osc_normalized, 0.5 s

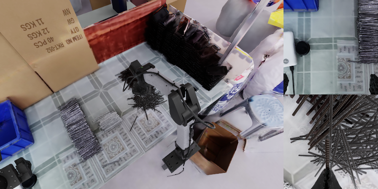R 389 -273 92, 14 4 -99, -66 -74 -12, 3. L 279 311 304, 49 -2 -87, -3 -100 1, 94. Camera 9 -16 861, 42 -30 -86, -57 -82 0

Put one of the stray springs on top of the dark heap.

[0.278, -0.175, 0.003, 0.048, -0.028, -0.348, 1.00, 0.000, 0.000, 0.000, 0.000, 0.000, 0.000, -1.00]
